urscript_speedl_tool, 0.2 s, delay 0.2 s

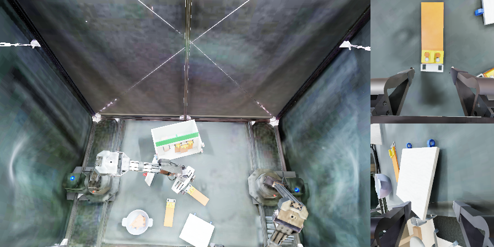R 175 1193 -66, -70 60 38, 56 80 -23, 59. L 34 1200 225, 21 97 -14, -59 1 -81, 60. Camera 1242, 1 89 46, 100 -2 0

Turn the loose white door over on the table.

speedl(in_tool([-0.038, -0.026, -0.025, 0.01, -0.13, 0.12]), a=5) # right
rq_move(0) # right
speedl(in_tool([0.000, 0.000, 0.000, 0.00, 0.00, 0.00]), a=5) # left
rq_move(0) # left
